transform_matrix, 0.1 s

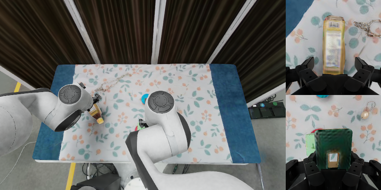R 374 -25 158, 0 0 -100, 14 -99 0, 62. L 448 331 85, 18 19 -97, 73 -68 0, 85. Camera 231 -10 864, 38 8 -92, 15 -99 -3
right matrix: 0.990 0.141 -0.001 0.374 0.141 -0.990 0.001 -0.025 -0.001 -0.001 -1.000 0.158; gripper: 0.062
left matrix: 0.661 0.729 0.178 0.448 0.705 -0.684 0.186 0.331 0.257 0.003 -0.966 0.085; gripper: 0.085

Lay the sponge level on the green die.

right matrix: 0.992 0.123 -0.004 0.369 0.123 -0.992 0.000 0.014 -0.004 0.000 -1.000 0.137; gripper: 0.023
left matrix: 0.657 0.733 0.175 0.453 0.710 -0.680 0.185 0.336 0.254 0.003 -0.967 0.064
